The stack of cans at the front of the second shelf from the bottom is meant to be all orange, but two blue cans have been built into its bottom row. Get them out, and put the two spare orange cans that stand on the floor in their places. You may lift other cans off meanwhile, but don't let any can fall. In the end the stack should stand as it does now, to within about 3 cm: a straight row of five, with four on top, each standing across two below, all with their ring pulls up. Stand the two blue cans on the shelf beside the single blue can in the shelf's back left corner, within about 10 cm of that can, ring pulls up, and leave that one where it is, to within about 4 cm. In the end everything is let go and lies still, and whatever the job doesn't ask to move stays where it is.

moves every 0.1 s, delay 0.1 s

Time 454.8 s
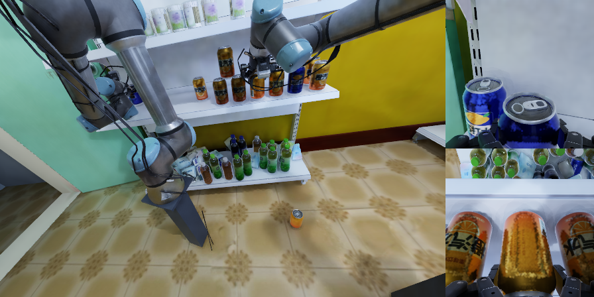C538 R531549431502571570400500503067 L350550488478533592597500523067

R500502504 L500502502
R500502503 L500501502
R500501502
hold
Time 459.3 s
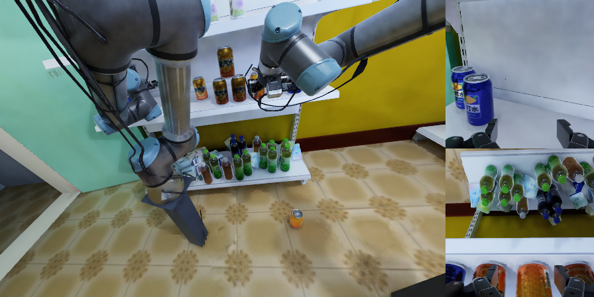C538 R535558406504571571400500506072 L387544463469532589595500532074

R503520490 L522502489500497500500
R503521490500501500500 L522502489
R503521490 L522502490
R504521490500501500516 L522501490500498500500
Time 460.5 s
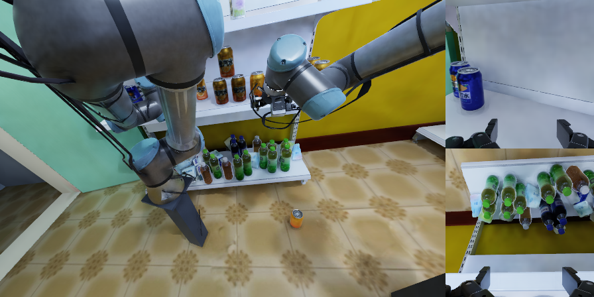C538 R537572400505571570400500508088 L403544455464533588593500538074

R504520490 L522500488
R504520490 L521499488500498500500
R504520490 L521499487
R504521490 L521499487500498500500
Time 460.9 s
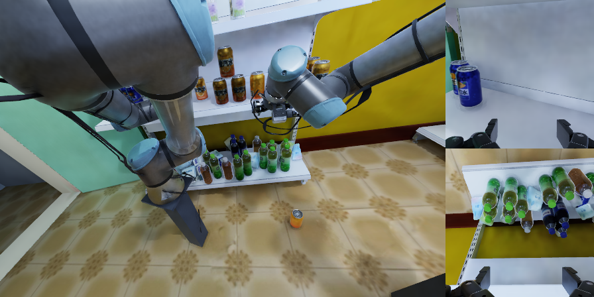C538 R538576398506571571400500509088 L408544452463532587592500539074

R504521490500501500500 L521498487
R504521490 L521498487500498500500
R504521490 L521497488
R504521489 L521497488500498500500
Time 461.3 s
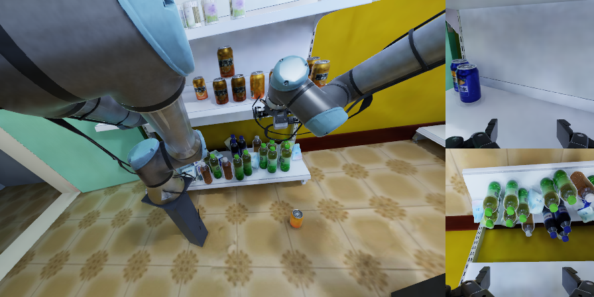C538 R539581396506571571400500509088 L413543449462532587592500540074

R504520490 L521498488
R504520490 L521498488
R504520490 L521498488
R504520490500501500500 L521498488
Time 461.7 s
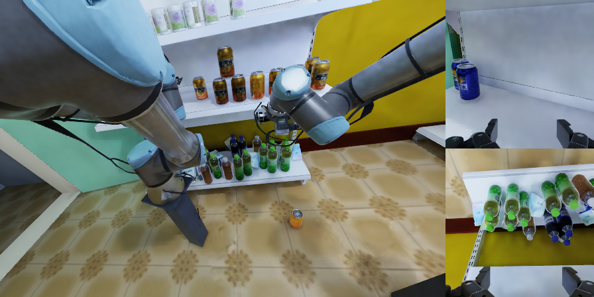C538 R540586393507571571400500509088 L418543446461532586591500541074

R504521489 L521498488
R504521489 L521498488
R504521489 L522498489
R504521490 L522497489
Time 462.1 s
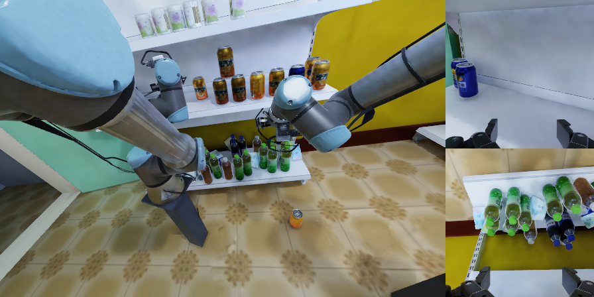C538 R541590391507570571401500510088 L423542443461532586591500542074

R504520490 L521498489
R505520490500501499500 L521498489
R505520490 L521498489
R505520490 L522498489500501500500
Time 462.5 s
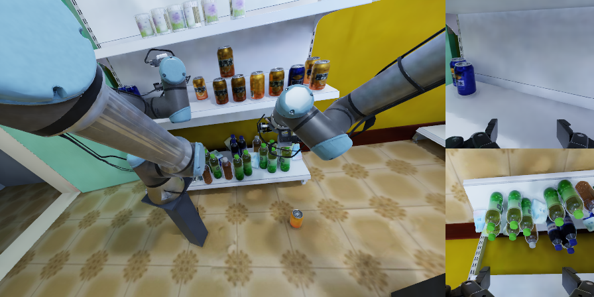C538 R542595389507570571401500510088 L429542441461532586591500542074

R504520490 L522498489
R504520490 L522498489500502500500
R504520490499501500500 L522498489
R504521489 L522498489499503500500
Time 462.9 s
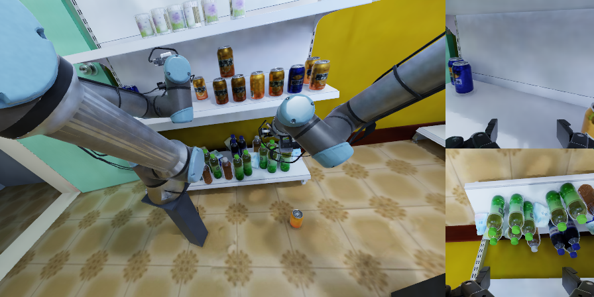C538 R543599387508570571401500511088 L434541438461532586591500541074

R504520490 L522499489
R504520490 L522499489499503500500
R504520490 L522499489500503500500
R505520490 L523499489500504500500
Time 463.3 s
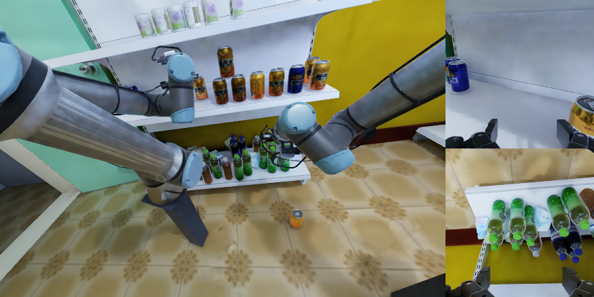C538 R543604385508571570401500512088 L439541435463533587592500539074

R505520489500501500500 L523499490500504500500
R505520489 L523499490500504500500
R504520489 L523499490500504500500
R504521490 L523498490500504500500
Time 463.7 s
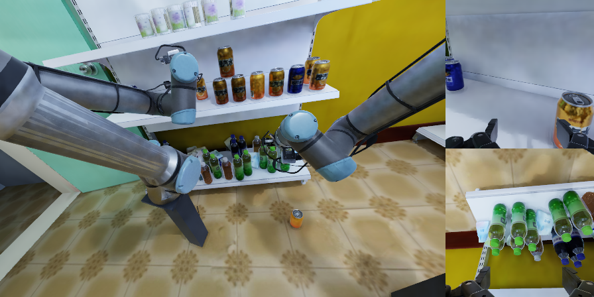C538 R544608383509571570401500512088 L445540433466533588593500536074

R504520490 L522498490500504500500
R504520490 L522499490500505500500
R504520490 L522499490500505500500
R505520490500501500500 L523500490500505500500
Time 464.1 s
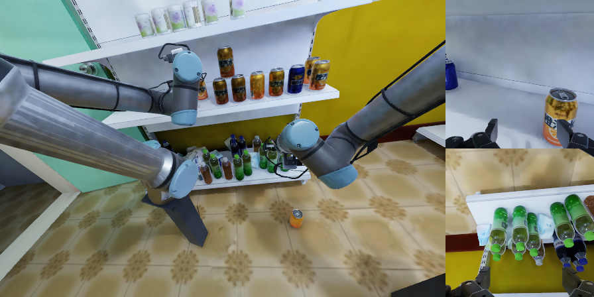C538 R545613381509571570401500513088 L450540430469532590595499533074

R505520490 L523500490499505501500
R505520490 L523500490499505501500
R504520489 L523500490499506501500
R504520489 L524500490500506500500
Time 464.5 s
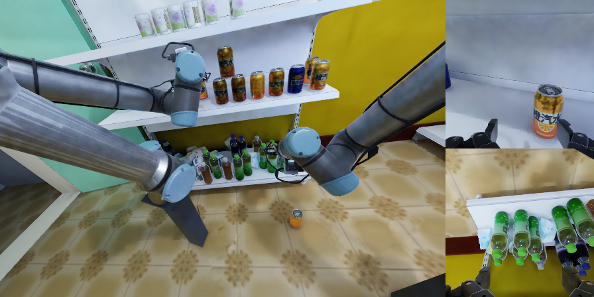C538 R546618379509571570401500513088 L455540428473533591596500528074

R504520489 L523500491500505500500
R504520490500501499500 L523501491500506500500
R505520490 L523501492500506500500
R505520490 L524502492500506500500
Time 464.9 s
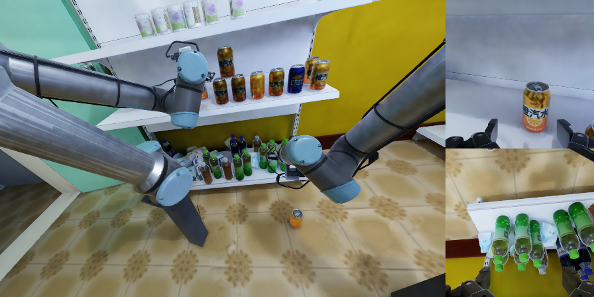C538 R547622376510571570401500514088 L461540425478533592597500524074

R505520490 L524502492500507500500
R505520490 L524502492500507500500
R504520490 L524502492500507500500
R504520489500501500500 L524502493500507500500
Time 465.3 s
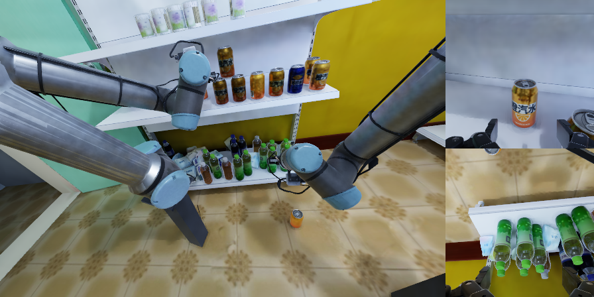C538 R548627374510570570401500514088 L467540423483533593598500518074

R504520490 L524502493500507500500
R504520490 L524502494500506500500
R505520490 L525503495500505500500
R505520490 L525503495500505500500
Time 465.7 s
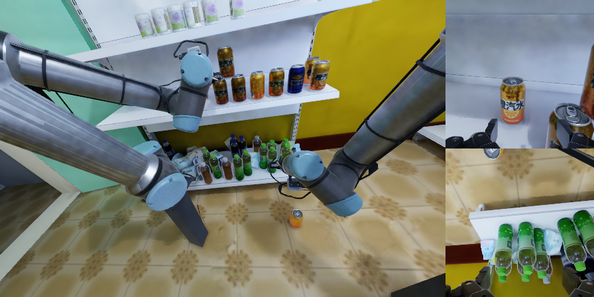C538 R549631372511570570401500515088 L472541422488533594599500513074

R505520489 L525503496500505500500
R505520489 L525503496500505500500
R505520489500501500500 L525503496500505500500
R504520490 L525502496500505501500
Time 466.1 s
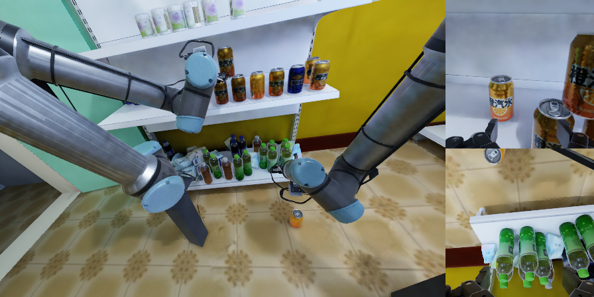C538 R550636370511570570401500515088 L478541421492533594600499509074

R504519490 L524502496500504501500
R504519490 L524502497500503501500
R504519490 L525502498
R505520490 L525502499
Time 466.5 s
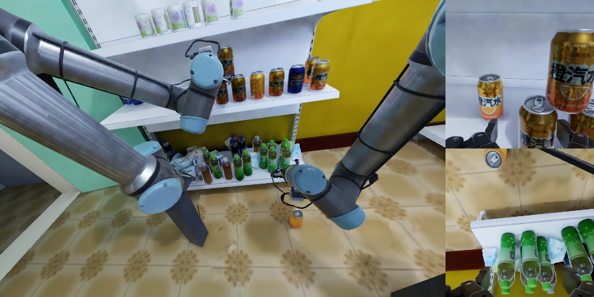C538 R551641368511570570401500516088 L484542420495532594600500505074

R505520490499501499500 L525502499500502500500
R505520490 L525503499
R505520490 L525503500
R505520490 L525502500
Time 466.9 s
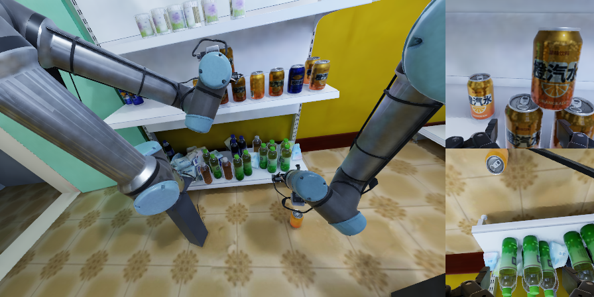C538 R552645366512571570401500516088 L490542419496532595600500504074

R504520490 L525502500
R504520490500501500500 L525502500
R504520490 L525502500
R505520490 L525502500
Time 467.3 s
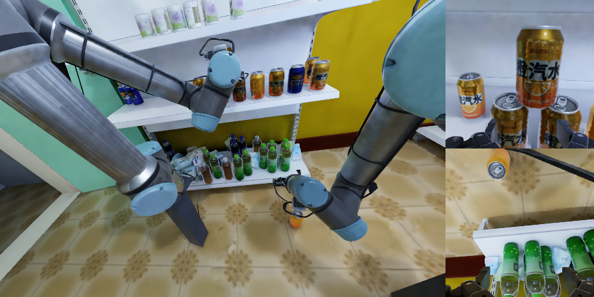C538 R553650364512571570401500517088 L496543419497532595600500503074

R505520490 L525502500500501500500
R505520490 L525503500
R505520490 L525503500
R505520490 L525503500
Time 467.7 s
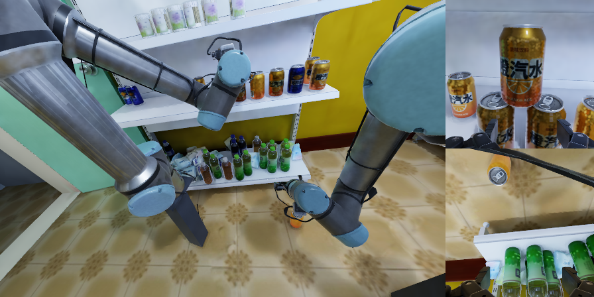C538 R554654362512571570402500518088 L502543419498532595600500503074

R505519491 L525502501
R505519491 L525502501
R505519491500501500500 L525502501
R504520491 L525502500499501500500
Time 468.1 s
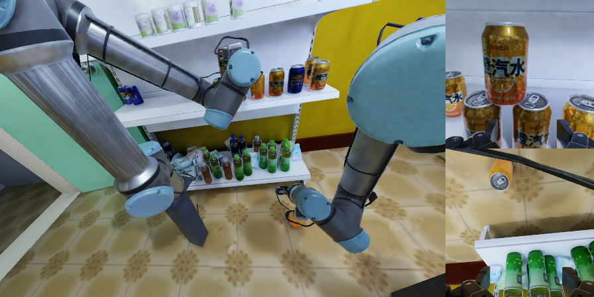C538 R555659360513571570402500518088 L508544419498532595600500502074

R504520491 L525502500
R504520491 L525503500
R504520491 L525503500
R505520492 L525503500
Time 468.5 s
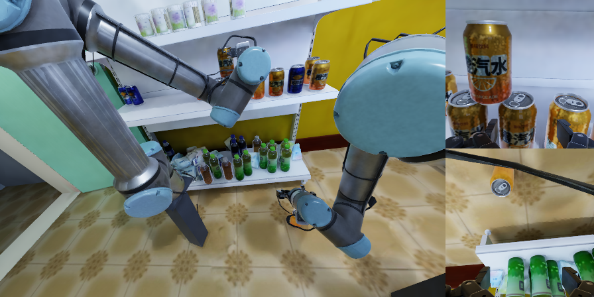C538 R556664358513571569402500518088 L514544419499533594600499502074

R505519492 L524502501
R505519492 L524502501
R504519492 L525502501500501501500
R504520492 L525502500
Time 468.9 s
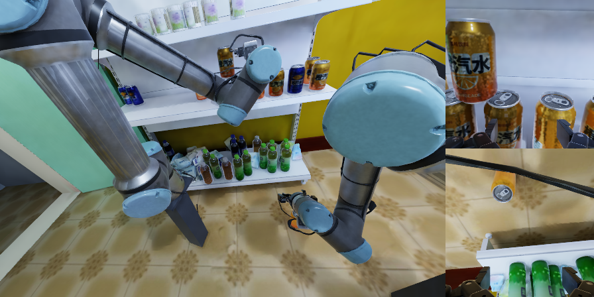C538 R557668356513571569402500518088 L520544419499533594600499501074

R504520492 L525503500
R505520492 L525503500
R505520492500501500500 L525503500
R505520492 L525503500
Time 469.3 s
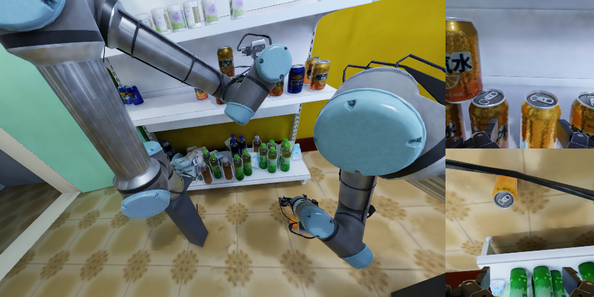C538 R558673355513571569402500519088 L526545419499533594600500501074

R505520492 L525502501
R504520492 L525502501
R504520493 L525502501
R505520493 L525502500500501500500
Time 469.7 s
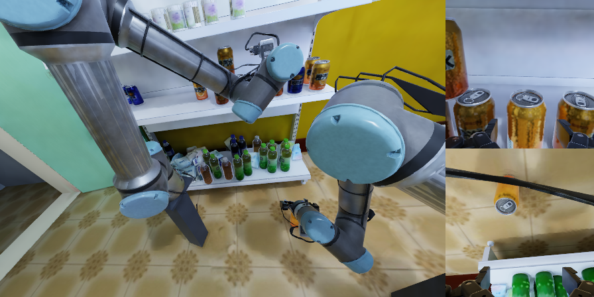C538 R559678353513571569402500519088 L532545419499533594600500501074

R505520493 L525503500
R505520493 L525503500
R505520493 L525503500
R505520493 L525503501
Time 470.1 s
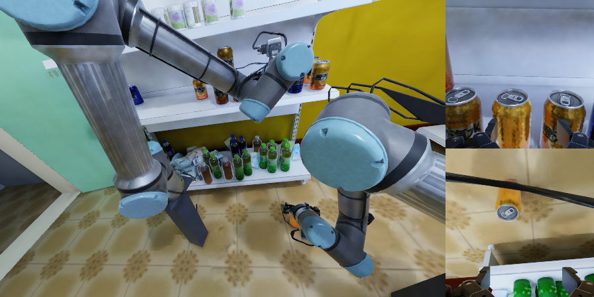C538 R560683351513571569402500519088 L537546419500533594600500500074

R505520493 L525502501
R505520493 L525502501
R505520493 L525502500
R505520493 L525503500
